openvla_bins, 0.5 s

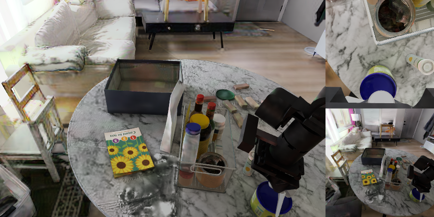R 284 178 529, -17 68 71, 40 -61 69, 41. Camera 585, 3 -78 -62

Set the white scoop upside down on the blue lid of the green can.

133 119 119 178 99 206 105
